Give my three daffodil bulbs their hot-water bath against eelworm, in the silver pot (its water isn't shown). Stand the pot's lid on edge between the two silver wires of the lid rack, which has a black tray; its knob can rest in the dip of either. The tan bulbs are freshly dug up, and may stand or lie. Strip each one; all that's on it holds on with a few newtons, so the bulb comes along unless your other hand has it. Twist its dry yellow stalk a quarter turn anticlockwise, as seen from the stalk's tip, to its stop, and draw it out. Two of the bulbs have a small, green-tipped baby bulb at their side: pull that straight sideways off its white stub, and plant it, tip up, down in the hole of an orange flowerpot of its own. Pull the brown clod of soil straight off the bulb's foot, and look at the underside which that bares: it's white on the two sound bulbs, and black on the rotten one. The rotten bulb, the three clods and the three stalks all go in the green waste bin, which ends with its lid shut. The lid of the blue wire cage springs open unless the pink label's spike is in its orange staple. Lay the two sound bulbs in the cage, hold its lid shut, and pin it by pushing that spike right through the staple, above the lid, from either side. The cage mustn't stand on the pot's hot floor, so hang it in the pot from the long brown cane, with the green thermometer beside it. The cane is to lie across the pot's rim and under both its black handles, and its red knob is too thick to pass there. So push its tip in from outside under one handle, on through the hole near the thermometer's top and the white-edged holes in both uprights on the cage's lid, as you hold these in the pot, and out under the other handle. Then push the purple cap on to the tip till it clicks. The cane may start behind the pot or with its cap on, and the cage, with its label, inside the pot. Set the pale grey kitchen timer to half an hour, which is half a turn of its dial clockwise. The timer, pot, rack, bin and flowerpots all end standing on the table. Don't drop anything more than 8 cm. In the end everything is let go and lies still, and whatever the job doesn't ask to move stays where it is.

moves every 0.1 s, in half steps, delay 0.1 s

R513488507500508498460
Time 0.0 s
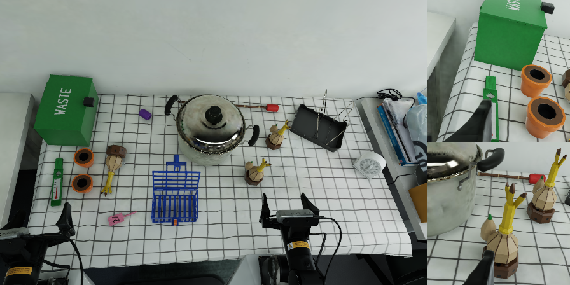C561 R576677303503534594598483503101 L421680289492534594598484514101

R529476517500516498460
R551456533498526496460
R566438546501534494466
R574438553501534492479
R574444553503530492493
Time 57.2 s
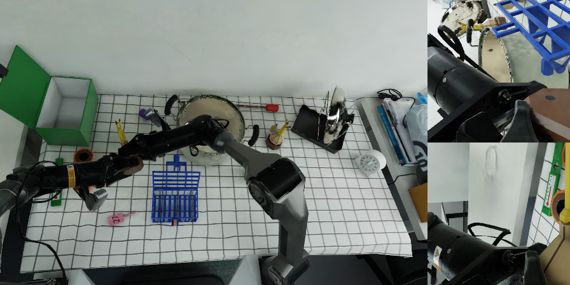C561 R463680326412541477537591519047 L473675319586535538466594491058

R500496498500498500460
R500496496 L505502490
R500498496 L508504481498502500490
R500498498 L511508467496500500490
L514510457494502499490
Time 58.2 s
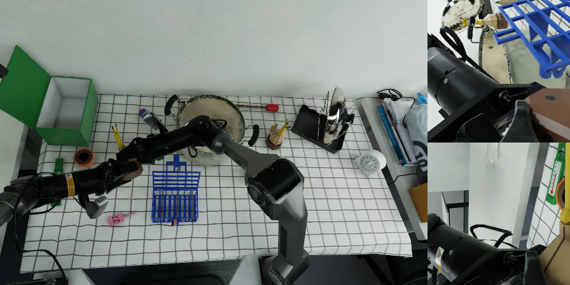C561 R463680322413541472536591520047 L473675315584534542468594488058

R503498516 L520512460496510502490
R500498496 L510506473498506502490
R498500482498494502490 L510504477
R496502480496494502490 L510504477
R498502482 L508506481
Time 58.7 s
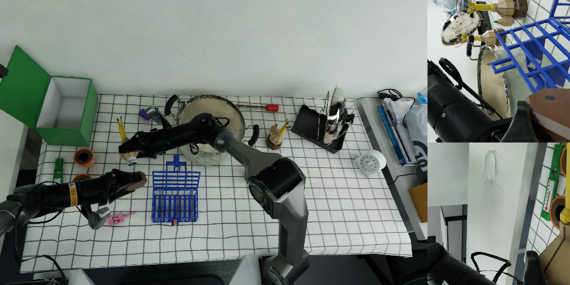C561 R463679328411541479537591519047 L476676308586535538468594488058

R499504484 L503506490
R499504488 L500506496
R499502492 L500504498
R500502496 L500504498
R500500500 L500504498
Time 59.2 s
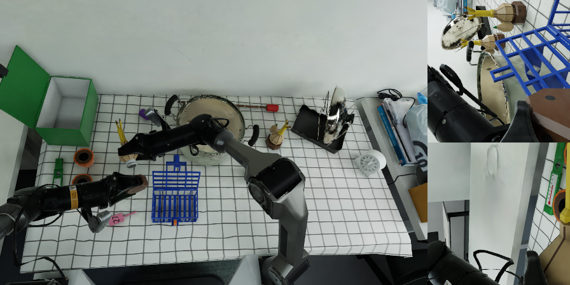C561 R463679326412540476537591519047 L477676307586535537467594488058

L500504498
hold
hold
hold
hold
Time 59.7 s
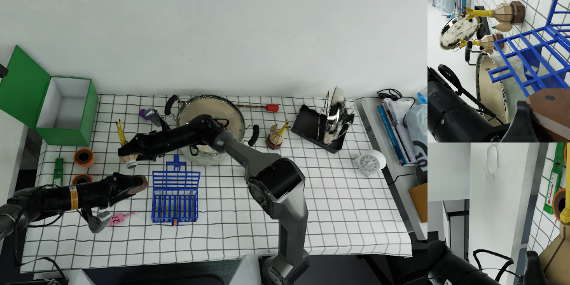C561 R463679325412540476537591519047 L477676307586535537467594488058

hold
L510480503508500499490
L520458506516500497490
L525434510524498496490
L527418516529496492490
L528410519529496491490
L519436518519496492490
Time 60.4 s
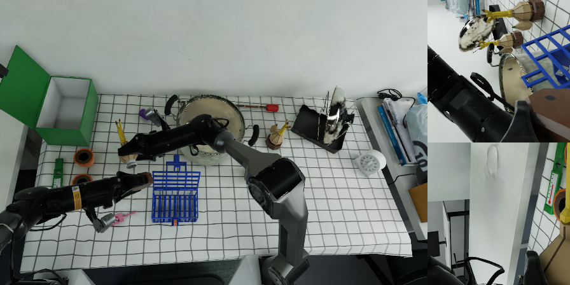C561 R463679326412540476536591519047 L481667306587529541468595501058

L519434518517494491490
L518426520519492492490
L522410522523490490490
L516428520517492489490
L512428527515488489490
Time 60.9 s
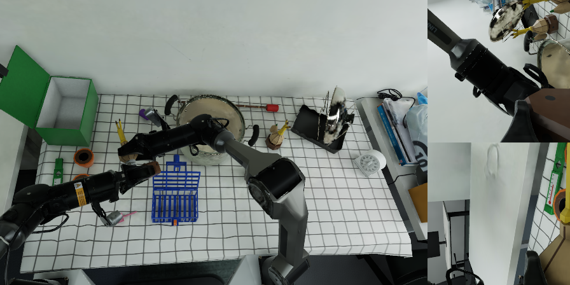C561 R463679326412540476536591519047 L485653308587519546472595515058

L511422535517486489490
L512410541519482490490
L507430535515486491490
L502438546511482493490
L499440560508478495490
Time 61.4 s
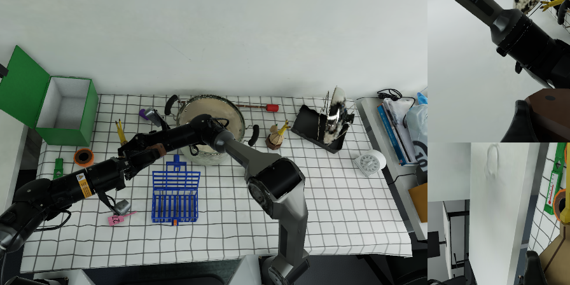C561 R463679326412540476536591519047 L488640313583509555475594522058

L497434574508472495490
L495454556507478495490
L490472565502476498490
L485480577498474502490
L482478591496470502490
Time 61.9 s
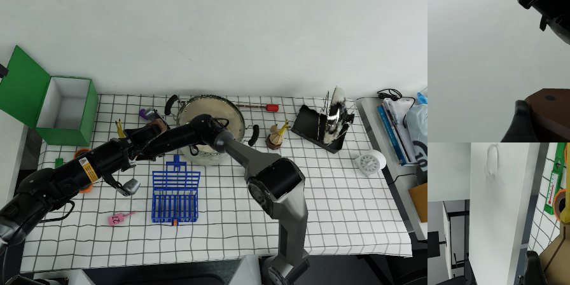C561 R463679326412540476536591519047 L487631324574505567473594523058

L474486594494468503490
L468494594494466503490
L466498591493466505490
L460502589492468505490
L456504586492468505490
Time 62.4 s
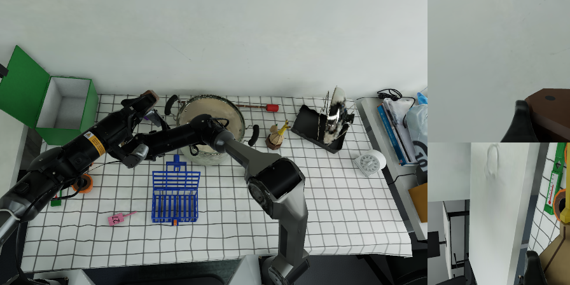C561 R463679326412540476536591519047 L481630342557511582465593512058

L452508584492468505490
L442510583490466505490
L436512583489466507490
L435510579490468505490
R500500498506500497490 L431510572488468503490
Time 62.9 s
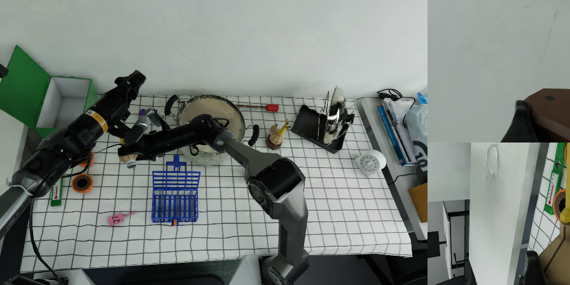C561 R463679326412540476536591519047 L472633358538519591459591498058

R502498498511500493490 L428510568488468503490
R502496496515498489490 L426512566488468505490
R502492500523500486490 L422512561488468505490
R504486504529500485490 L417512557486468503490
R503482508531500485490 L415512555486468501490
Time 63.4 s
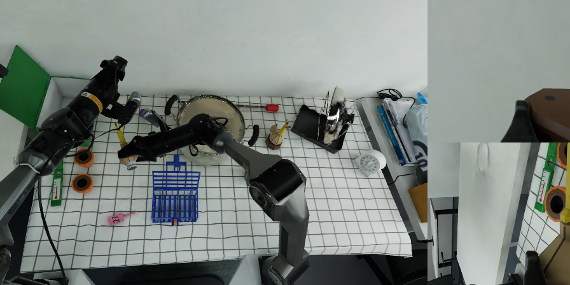C561 R464680325415547477541588525047 L459637370517528595459589481058

R503482514533502485490 L413512549484470499490
R504484518535504485490 L414516545484470497490
R504484520535506485490 L416516541484472497490
R506484529537506487490 L414520537484472495490
R505482535539508487490 L413522532483472492490
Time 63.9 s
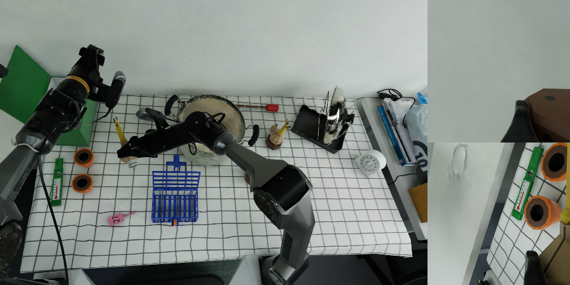C561 R465678327421560488551575543047 L440642380496540591466585461058

R505480537537508489490 L419522529485472491490
R504478541539510489490 L423532525483474488490
R504478545541510490490 L423540525481474486490
R502478542539508491490 L434538520483476486490
R502476548539508491490 L438548519481478484490
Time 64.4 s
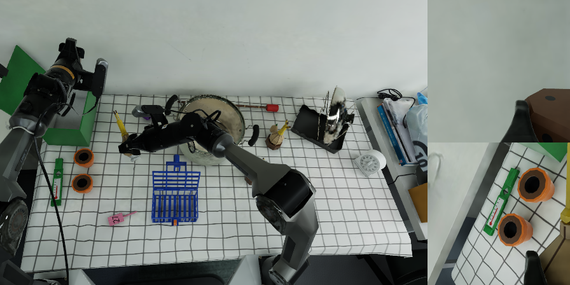C561 R465678333427568504558558557047 L425650384483554583481581444058

R503472553541510494490 L444558517481480482490
R504472551539510493490 L450554516483482482490
R504470551539510495490 L457564512481484482490
R503468553541510496490 L461568511479484482490
R501466552540508498490 L463570511479486482490
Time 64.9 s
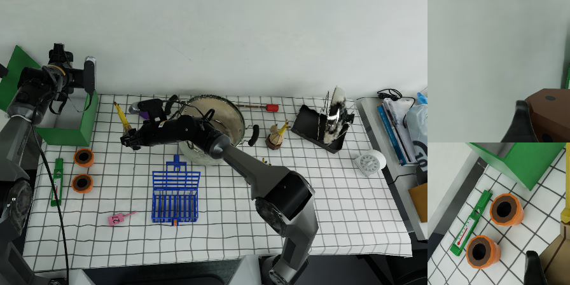C561 R466677340432571519563543565047 L417662386481566573497574432058

R501464554542508498490 L469576507479486482490
R501462556542508498490 L474578504479486482490
R501462556542508498490 L476582504479488482490
R500468542532506501490 L482554504487490487490
R498470542532506501490 L484554503489492489490
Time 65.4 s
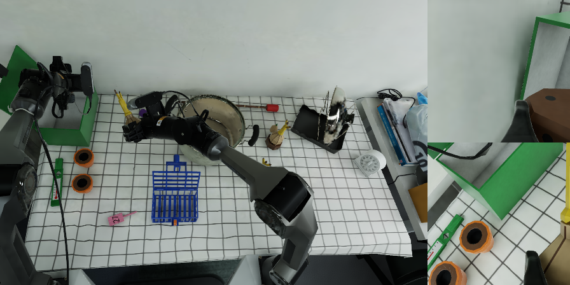C561 R467673350436567538567523571047 L412682386485580558513560421058

R498470548536506501490 L486560505491492489490
R498472550538504499490 L486564505491492489490
R495470554544504500490 L488574505495494493490
R493466558550502498490 L489578507
R494468546540502502490 L489556509
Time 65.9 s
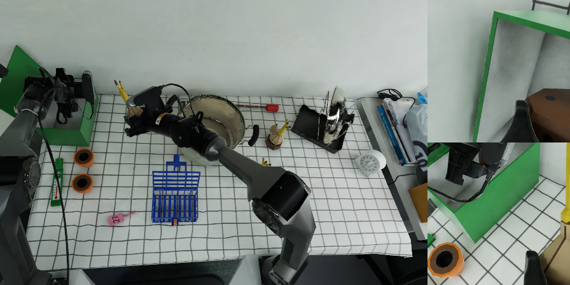C561 R467671357439560551568508573047 L412694385487584552518554418058

R492466541542498502490 L489546509
R490464543548494502490 L491540507
R488464543554490503490 L491526507504498498522
R487466537556486501490 L491514507502498498522
R487472529554482501490 L491504507502498498518
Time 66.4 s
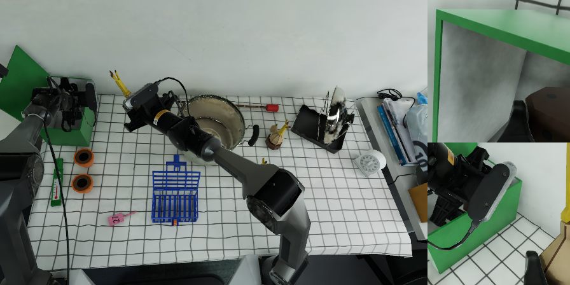C561 R465667365437545563566487574047 L412703386488584552518554418069

R486474521552476501490 L490502505
R484478505548470502490 L489502507
R481482492544464504490 L489502507
R482490478540460504490 L490486505
R485496469536456503490 L494468501
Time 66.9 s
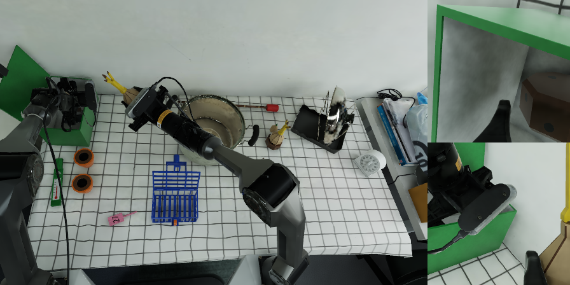C561 R463665368427527563552462577047 L411703386488584553519554418079

R490502459530454501490 L498448500
R494508453526452498490 L500434496
R503514446522450496490 L501428494
R509520443519448494490 L501432492
R521524440515448493490 L509442485498504502469
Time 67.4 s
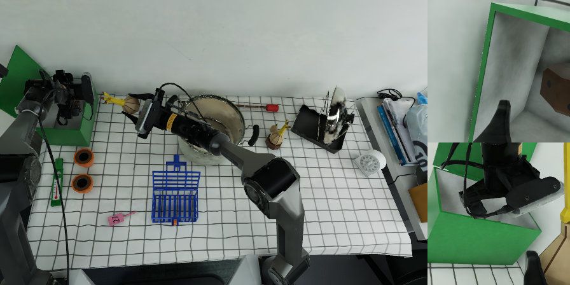C561 R462668361411520540524444580047 L410693387488584553519555419079

R529526440513446491490 L516450477495506506469
R539528441513448489490 L525452468495510508482
R547530444513450487490 L532450461497514510500
R544522456511458489490 L542448452497518512500
R537514463507466491490 L547446446497522514500
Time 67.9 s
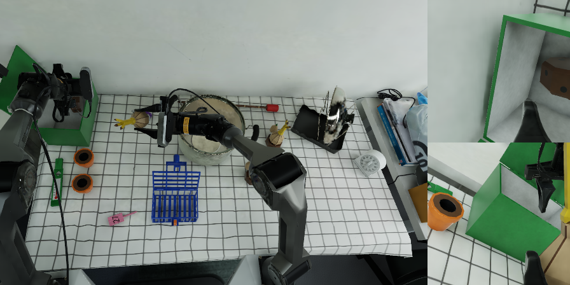C561 R468673353405525516496436577047 L414685382488584553515555418048

R527506472503476494490 L540454451497518514500
R514500477500484498490 L542452452499520514500
R506496482498488502490 L545450448499520514500
R501494486498492504490 L547446442499522514500
R503494488498494504490 L534462457499516510500
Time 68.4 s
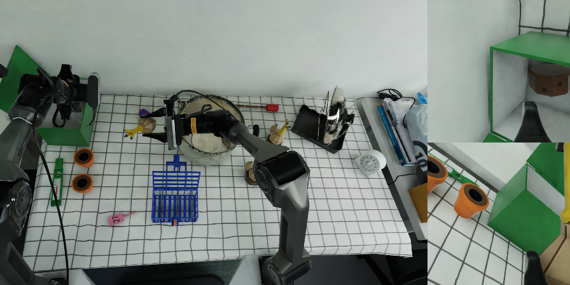C561 R472675350405529506484434573047 L423674374489582556500556417048

R503494488496494504490 L534464455499518510500
R503494488496494504490 L539462449501520512500
R503496490498494502490 L547454440501524514500
R501498494 L534464455501518512500
L534466453501518510500
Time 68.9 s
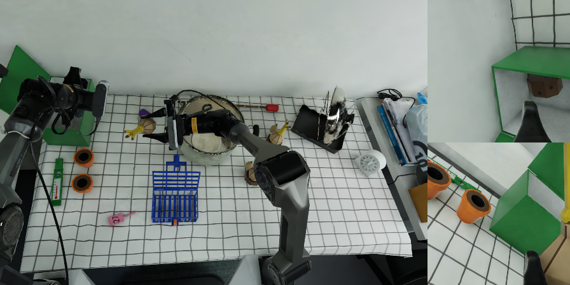C561 R472675349404528504484435574047 L432664366492580559486558420048

L539466445503520510500
L546462436503524512500
L534472451503518510500
L535474449503520508500
L539476441503522508500
